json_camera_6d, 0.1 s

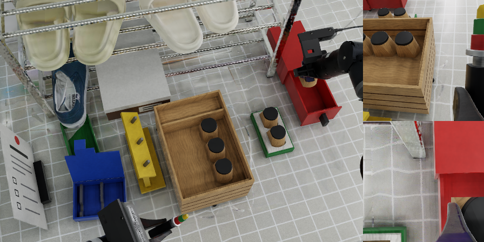R 333 -129 1029, -12 2 99, 97 -20 12, 38. L -37 204 754, 75 -16 65, 41 87 -26, 16. Camera 997, 0 -44 -90
{"right": {"position": [0.333, -0.129, 1.029], "rotation": [-0.204, -0.979, -0.007, 0.971, -0.204, 0.125], "gripper": 0.038}, "left": {"position": [-0.037, 0.204, 0.754], "rotation": [0.524, -0.462, -0.716, 0.410, 0.873, -0.263], "gripper": 0.016}}

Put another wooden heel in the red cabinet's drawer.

{"right": {"position": [0.341, -0.142, 1.034], "rotation": [-0.202, -0.979, -0.040, 0.973, -0.205, 0.103], "gripper": 0.000}, "left": {"position": [-0.037, 0.203, 0.754], "rotation": [0.523, -0.462, -0.716, 0.410, 0.873, -0.264], "gripper": 0.000}}
